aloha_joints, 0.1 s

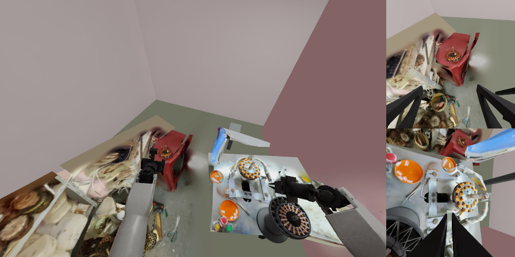R joints 27 -40 -12 121 23 -6 59, 416 -317 241, 48 44 -76, 87 -15 47, 8. L joints -5 9 0 -97 0 40 0, 608 297 144, 79 10 -60, 0 -99 -16, 89. Torso joints -100. Base. Camera 158 59 868, 72 0 -70, 0 -100 0
[-0.080, 0.154, 0.006, -1.691, -0.008, 0.696, -0.004, 0.99, 0.479, -0.693, -0.206, 2.115, 0.399, -0.112, 1.028, 0.09, -0.100, 0.000, 0.000, 0.000]

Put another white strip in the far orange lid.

[-0.080, 0.154, 0.006, -1.691, -0.008, 0.696, -0.004, 0.99, 0.435, -0.683, -0.127, 2.127, 0.446, -0.168, 1.016, 0.03, -0.100, 0.000, 0.000, 0.000]
